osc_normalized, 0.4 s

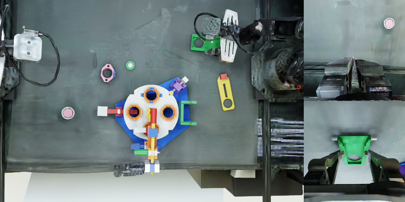R 94 -230 17, 4 44 -90, -99 11 1, 54. L -8 289 241, 0 -8 -100, -100 -1 0, 0. Camera -122 0 852, 3 -6 -100, 0 -100 6

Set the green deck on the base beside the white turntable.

[-0.055, 0.201, 0.327, 0.210, -0.058, 0.050, 0.57, 0.000, 0.000, 0.000, 0.000, 0.000, 0.000, 1.00]
